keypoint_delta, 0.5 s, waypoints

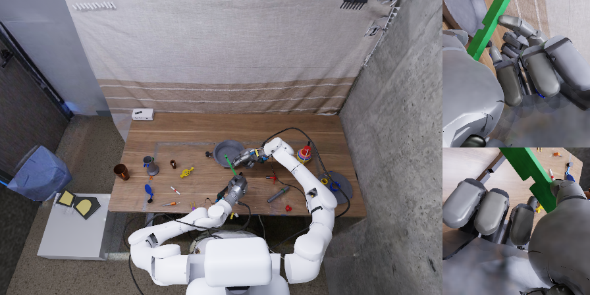R 44 1220 654, -73 33 -60, 3 -86 -50, 25, tips -48 -148 231, -47 -180 232, -22 -142 136, 2 -144 130, 17 -149 127. L 46 1220 578, -39 39 83, 80 -29 52, 33, tips -73 149 215, -72 191 216, -40 150 120, -16 154 117, 1 158 112. Camera 1402, -1 84 54, 100 2 0

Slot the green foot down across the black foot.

R500500500501478487499522513i500500500r500500500 L523517491508479508508470522t500499500
